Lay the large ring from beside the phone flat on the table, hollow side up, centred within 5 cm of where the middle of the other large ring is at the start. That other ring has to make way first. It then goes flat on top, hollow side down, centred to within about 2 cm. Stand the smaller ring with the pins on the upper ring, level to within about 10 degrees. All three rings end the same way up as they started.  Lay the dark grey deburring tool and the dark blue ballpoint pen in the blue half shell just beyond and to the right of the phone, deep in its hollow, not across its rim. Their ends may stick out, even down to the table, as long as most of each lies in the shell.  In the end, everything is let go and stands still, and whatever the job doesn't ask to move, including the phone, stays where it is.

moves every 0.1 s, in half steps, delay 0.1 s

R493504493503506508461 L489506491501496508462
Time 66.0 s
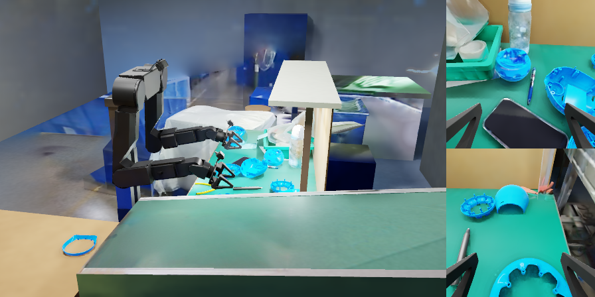C520 R513678635592537492490502400099e392674637 L526675747593535491491498400099e407675768

R489508487505514514461 L480510478500492516461
R482504482508520517475 L466512459496488521475
R480500480508524521500 L456512442494486525495
R481496474508526519500 L451516437493486527500
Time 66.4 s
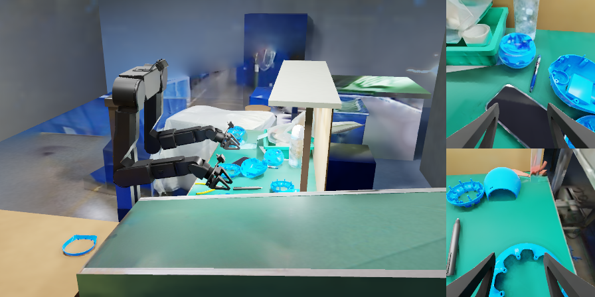C520 R508683632582554483477503403058e393675641 L520680744586551501501500400059e406675762

R485494475510526517500 L454516440495486527500e498502458
R483498474508526519500 L452518443495486529500e503502470
R481500474508526521500e528502503 L454520442499490526500
R485498475508524517500e527500493 L458526446496488521500
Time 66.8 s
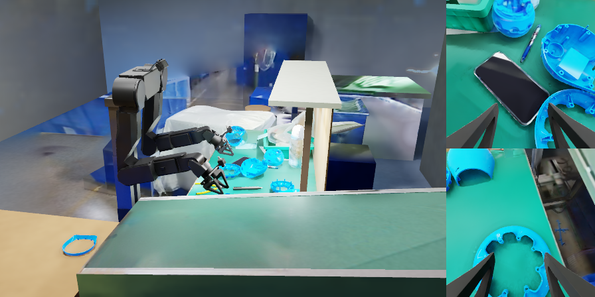C520 R502687626564572472456504411058e397676645 L511685736572569512516501401059e406676753

R494496484503514512500 L462534444494492517500e498500480
R494498484503512510500 L466538457496496517500e505500510
R497500486503510508500 L477532472503502512500
R496504482501510506500e510498483 L487516487
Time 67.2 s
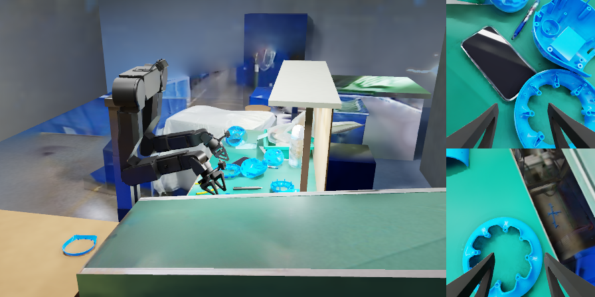C520 R500687624557577469449503414058e399676645 L506689730565575513520500402059e406676751

R494512484501510508500e508498481 L491508489e515502531
R495518486499504508500 L493506491e520502540
R496512484499504506500 L502502496504506500500
R496510484501506506500 L508496495
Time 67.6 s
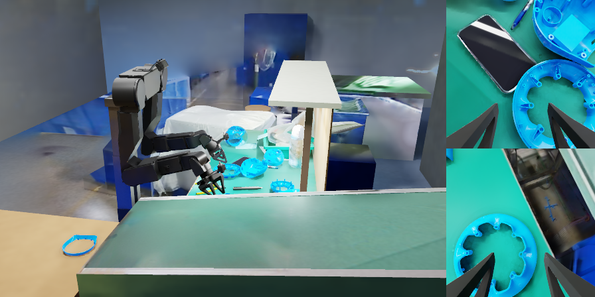C520 R498690623551580469445503417058e400676644 L504691729563576514520501402059e408676754

R496510482499506506500 L507494493
R496510480498506504500 L503496494e525500528
R496510482500506504500e504498479 L502498496e527500533
R498506484e504498479 L504498500504506498500
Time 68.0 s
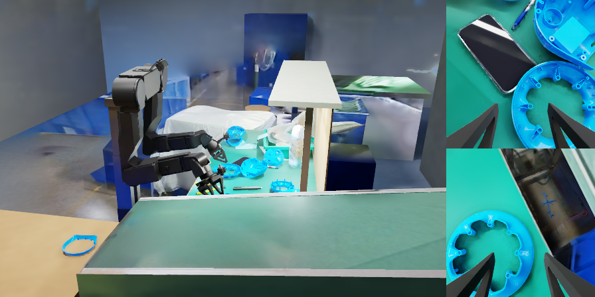C520 R496692621547582467441502419058e400676644 L505690728564575513519500402059e409676756

R503502490 L498502502
R506500497 L496504502
R506500499 L496504502
R506500499 L496504500
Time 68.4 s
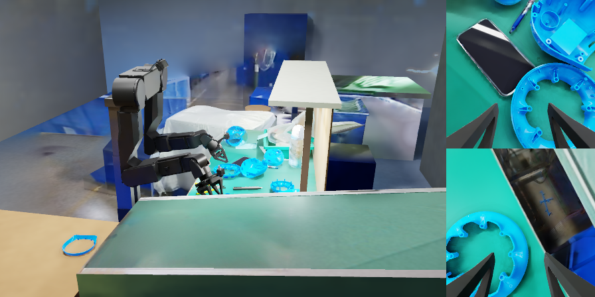C520 R496692619547582467441501420058e400676642 L505690728564575513520500402059e411676758

R506500499
R504500498
hold
hold
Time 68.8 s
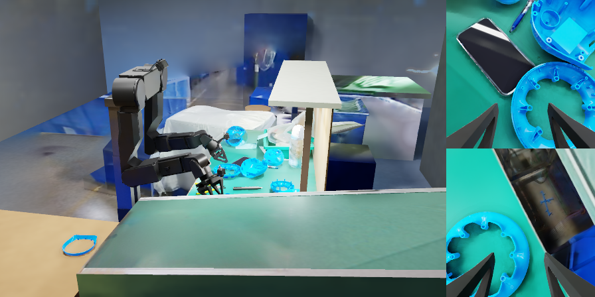C520 R496692619547582467441501419059e400676642 L505691728564575513519500402059e411676759

hold
hold
R500508500 L500508500
R500518500 L502516502
R498528502 L500524502
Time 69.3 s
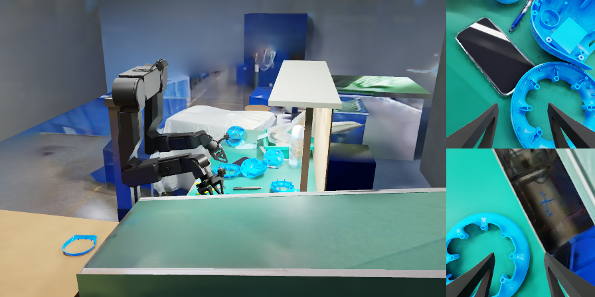C520 R497693619547582467441501419059e400675642 L505692728565575512519499402059e411676759

R494532503 L500526504
R492534505500498504500 L498526504e510498517
R492522505e491498491 L497518506e512498521
R490522505e491498491 L500512504
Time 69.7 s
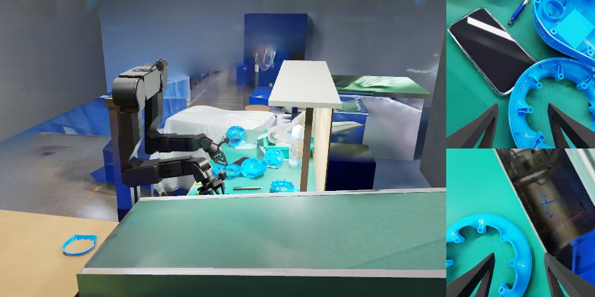C520 R498697620548582467442501419059e401675641 L504697729564576513519500402059e411676761

R490520501 L504506498
R488526501 L504510498
R486528503 L504512498
R486528503 L502512500
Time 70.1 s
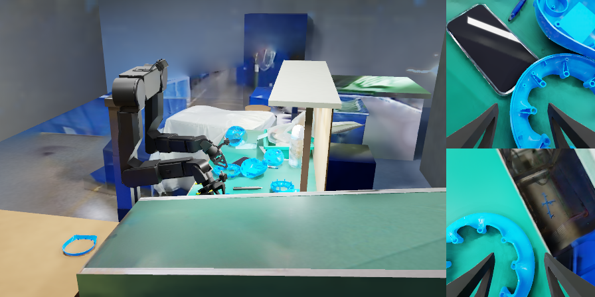C520 R499699619548581467442501418059e400675640 L505699729564576512519500402059e412676763

R484524504 L502508500e513498509
R486516505 Le513498509
R486512505 L506496499
R488512503e489498495 L508492499
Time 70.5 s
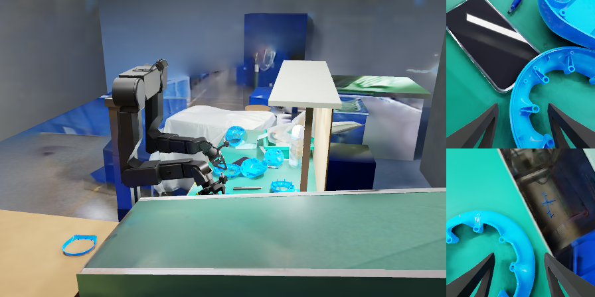C520 R499700619548581467442501418059e400675640 L504701729563576513519500402059e412675764

R486512503e489500495 L508492497
R488510501 L506492497
R490508499 L504496498
R496502498 L502496498
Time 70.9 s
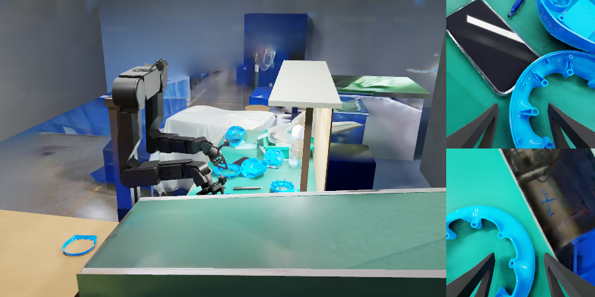C520 R497701620547582467442501418059e399675640 L505700729564576513519500402059e413675764

hold
hold
R498500500500500500460 L502498500500498500460
R498500500500500500460 L502498500500498500460
R500500500500500500460 L500500498500500500460
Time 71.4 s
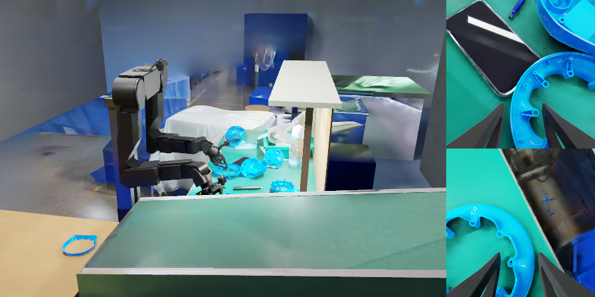C520 R497702620547582467442500419027e399675640 L505699729564575513520500402029e413675764

R502498500500498500474 L498502498500500500472
R502498500500498500474 L498502498500500502472
R502498500500500498474 L498502498500500502472
R502482504 L492496501
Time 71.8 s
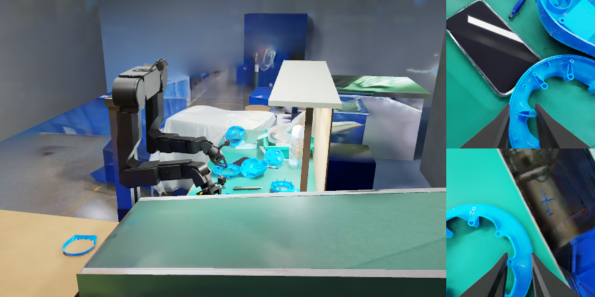C520 R497702619547582467442500418027e399675639 L505700729564576513520501402029e413675764

R500466504 L482492502
R512436501 L470476505
R523412494497498494490 L463462508
R563406488497496490490 L473446493498506498490
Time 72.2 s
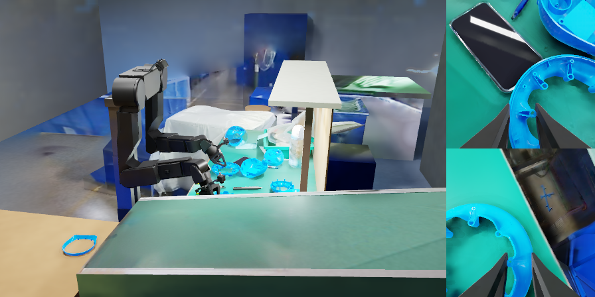C520 R497694620543585469443500418027e405674638 L501694729563577513520501402029e412675764

R597408482495496488490 L488436479500510498490
R595428484495498492490 L504454455500516498490
R577456486498498496490 L518476436498522496490
R563470486 L519490426498524498490
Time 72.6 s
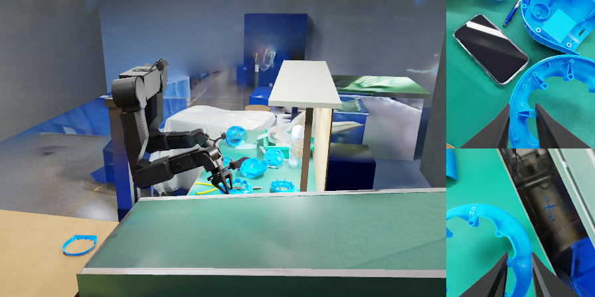C520 R512682618548582469445501417027e417673634 L502687720565576506508501400029e414676763

R543476490 L507498447498516500490
R549468489498498498490 L507502447498516502490
R555468490 L510502437500522502490
R569458487498496498490e570478501 L516498422500524500490
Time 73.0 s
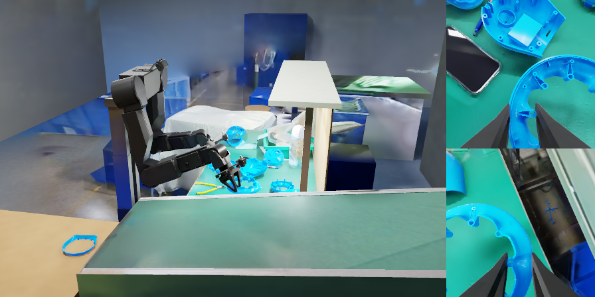C520 R522677617548582470447500415027e427670633 L504687708565576497494501400029e420675760

R549466491e549486509 L511498447498516500490
R543474488 L507502449498516502490e535496492
R552478497 L510502439500520502490e545494491
R568468499502498498490 L517498428502526500490
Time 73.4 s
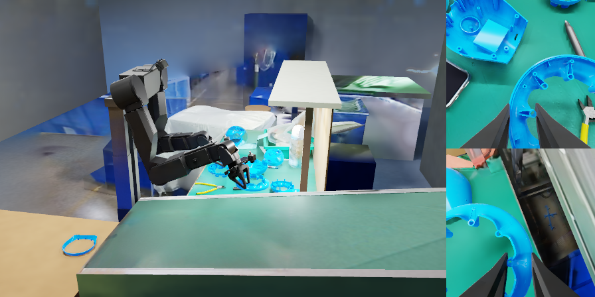C520 R530673614548582469447499415027e435667631 L506686696563576487480499402029e426675756

R550470501 L512500455502516502490
R540492500 L507502451502514502490
R544506500 L508502435500520502490
R554506501504498502490 L512500420498524502490
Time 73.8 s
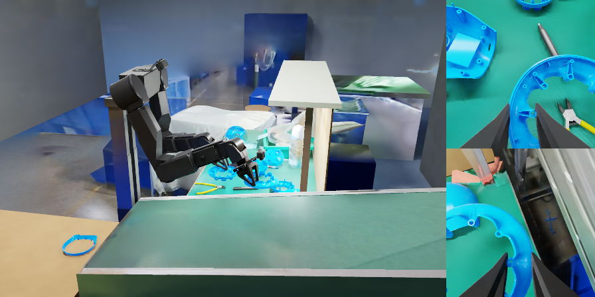C520 R537673612548582469448498415027e442664631 L507687686561577480470499405029e433673754

R543496504 L511498449500516500490e545488491
R521496506 L509502453500516500490e548486493
R509498509e506502519 L512502442502522500490
R507496509e506502519 L516506440504522500490
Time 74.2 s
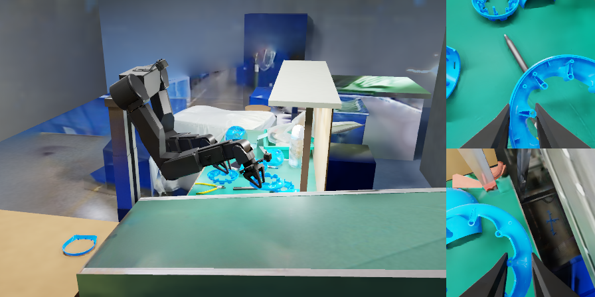C520 R541673612548582470449498414027e446662631 L510686674557577471456498410029e441671749

R507494509 L510504455502514502490
R507492507 L507502447500516502490e542482482
R507494505 L509504435500522502490e552476479
R507492505 L518502436504522498490
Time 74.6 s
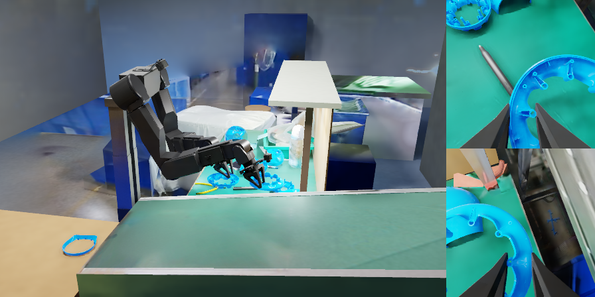C520 R541673613548583471449499414027e446662632 L512686662552577463445498417029e449668745

R506492503 L513508432502520502490
R504494500 L507516433502520502490
L507516453502512502490
L506528475e529482489
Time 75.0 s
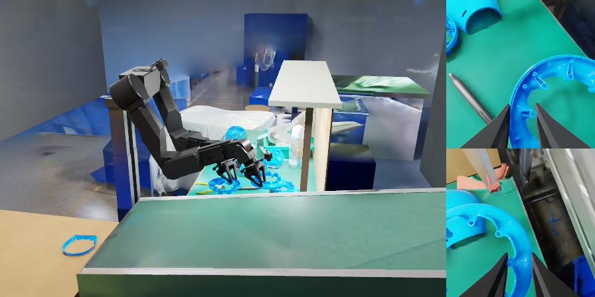C520 R542672613549582471449500414027e447662633 L514687650548577457435498424029e456663740

L502538484e524486498
L504532498506504499490
L503528508
L503524506
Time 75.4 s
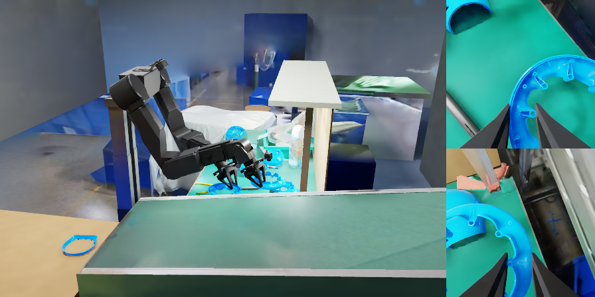C520 R542672613549582471449500414027e447662633 L514692647547577456434497425029e459661738

L501526506
L499526506e513492509
L497524506e515492511
L505518510506502495490
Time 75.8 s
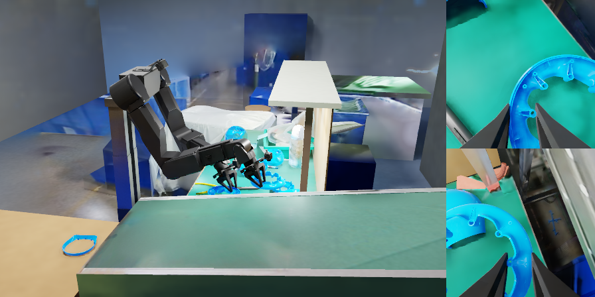C520 R542672613549582471449500414027e447662633 L513695644545577454433496426029e460661738

Re499504510 L510522519
Re499504510 L506526518
L506524516
L504526516e513492513
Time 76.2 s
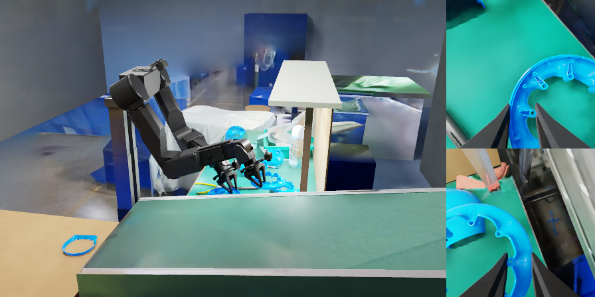C520 R542672613548582471449500414027e447662634 L514697645547576455433497425029e461660738

L502520516e513492513
L508512517506500499490
L510506517
L510506515
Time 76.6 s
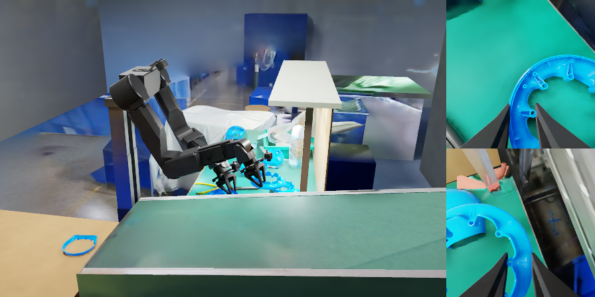C520 R542672613549582471449500414027e447662634 L513699645546577455433496426029e462660738

L510506515
L510506515
L507506513
L505504508
hold
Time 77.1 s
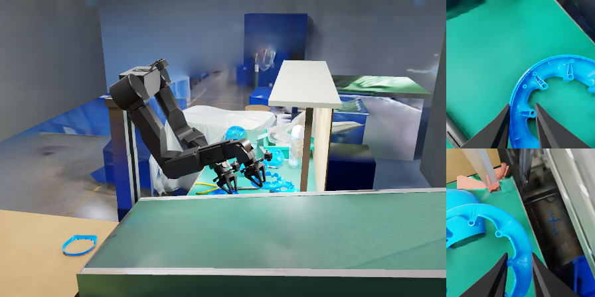C520 R542672613549582471449500414027e447662634 L514699647546577456433497425029e462660739

hold
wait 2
L500500500500500500528
L500500500500500500528
L500500500500500500525
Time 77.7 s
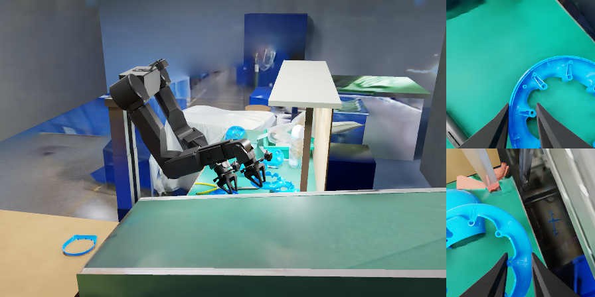C520 R542672613549582471449500414027e447662634 L514699647546577456433497425050e462660739

L500500500500500500507
hold
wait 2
L500482500
L500462500
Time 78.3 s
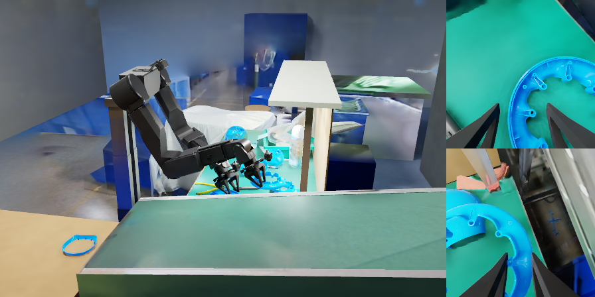C520 R542672613549582471449500414027e447662634 L514700647545579458434497425055e463659739

L502434498
L501414494495502494500
L501432492495502494500
L502436500e527482511
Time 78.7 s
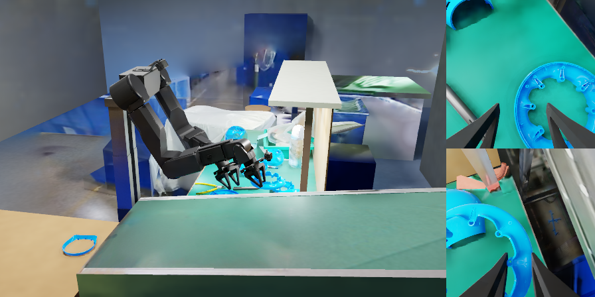C520 R542672613549582471449500414027e447662634 L514688648546578458434498425055e466657740

L503432510e532478515
L505434506498504496500
R482504506 L505434510494502499500
R463510512500498500490 L504438524496498500500
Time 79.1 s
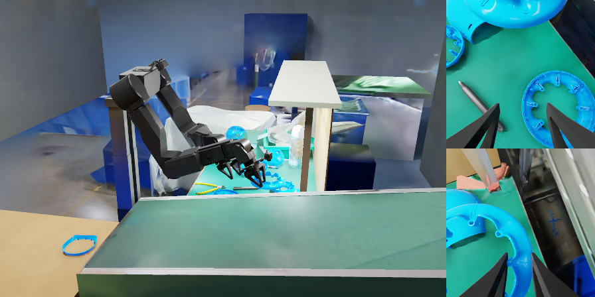C520 R542672613549582471449500414027e445663634 L515678651545579459434498425055e471654743

R457510514 L513440527
R442522518502496502490 L520442534496498498500
R432518523502494500490 L519448546496496502500e528476541
R428516523 L521452552496494502500e529474547
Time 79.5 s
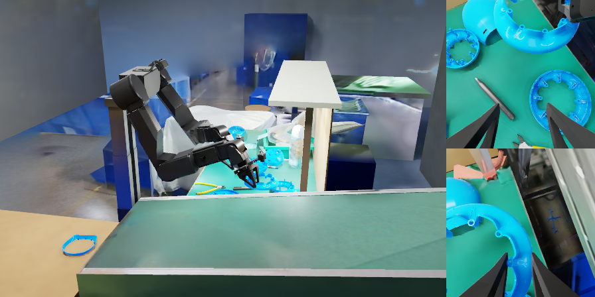C520 R533674615549582472450500413027e438667635 L518669658544580459437495423055e474651749

R428516523500496500490 L526460560500496498500
R432512527502494500490 L518472555496498502500
R432512525502494498490 L523480564496496504500
R454510521 L516482543
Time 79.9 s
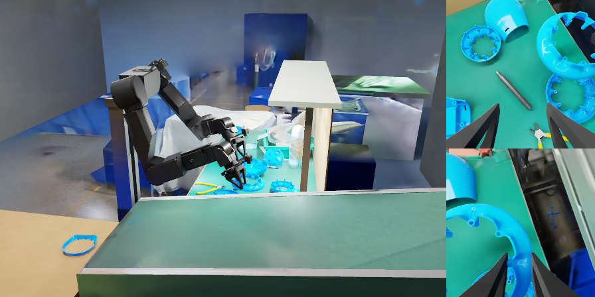C520 R518678618549583473452500412027e425672637 L524665673544582462440495420055e477648759

R454512521502496500490 L518484540498496500500
R446514524502494500490 L517488547498496502500e509480545
R430518527 L527490570498494502500e510476563
R446520522 L524490554
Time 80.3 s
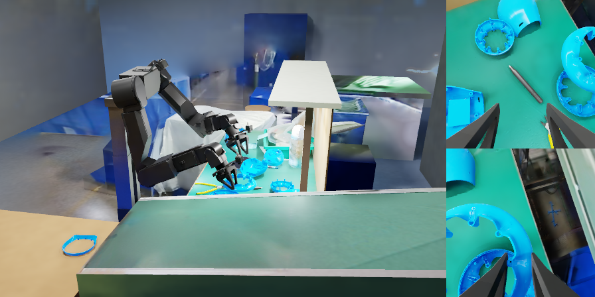C520 R510680621550583475454500411027e416674638 L528664682543583463443493418055e478646766

R456520523502496500490 L514494543500496502500
R456526523 L513492545496496504500
R440538526502494502490 L525492566498494502500
R452534525502494504490 L520496554e503478548
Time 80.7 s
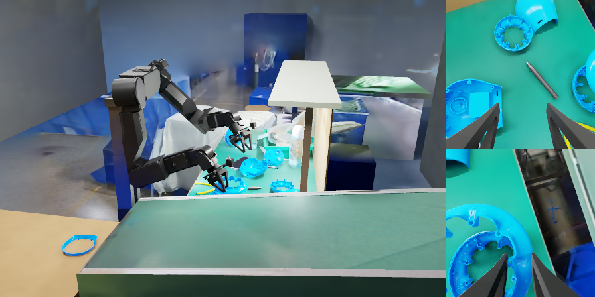C520 R502685623550583476455501410027e407675639 L532663693542584465445493416055e478642776

R477510514 L515496547498496502500e504476544
R495496511 L517492551500498502500
R499494510 L525496566500496504500
R499498510 L519496546
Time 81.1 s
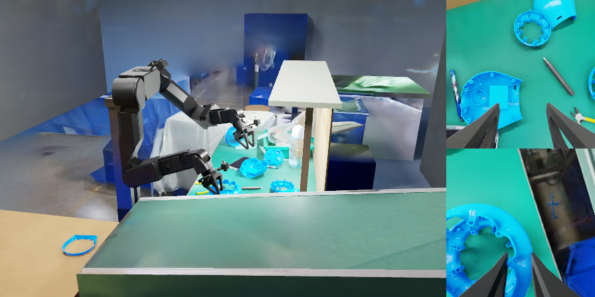C520 R499687624549584476456500410027e402675640 L535663704540585466447491416055e478639785

R499498510 L521494548500494502500
R497498508 L524496554498494504500
R499498506 L534498575500490502500e495470549
L526498558500492502500e498470538
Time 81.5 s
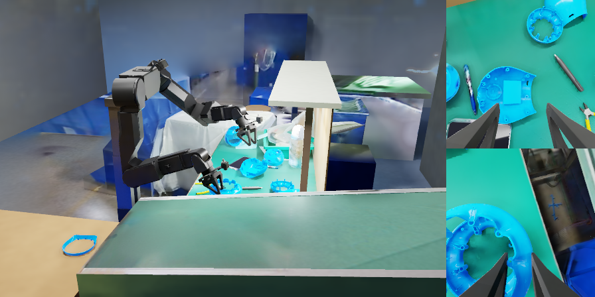C520 R499686625551583476457501410027e402675640 L540662714539585466451488414055e476636792

L524500554502494502500
L519512550501496506500
L525516568503494506500
L522510556500492502500
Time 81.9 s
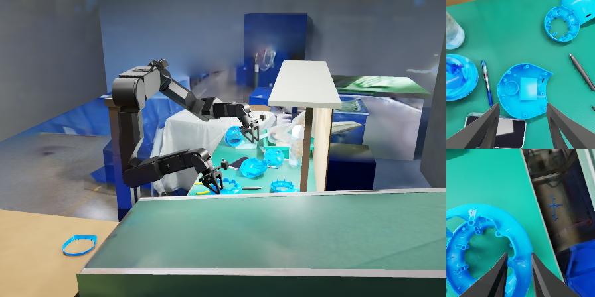C520 R499686625551583477457501410027e402675640 L544663725538587469453489412055e475632798

Re501498488 L519522544500492502500
Re501498488 L516540537
R500500496 L515550549501494506500
R497500488 L509568549501492508500
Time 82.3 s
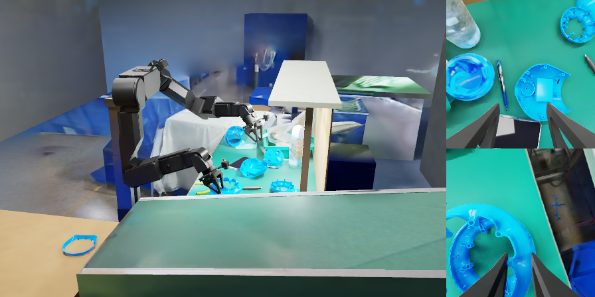C520 R499686627551583478457502410027e402675640 L549667734540587470456489411055e473631802

R497500488 L501584530499496506500
R497502492 L492578519499496508500
R498502496 L489578511501498508500
L492572499
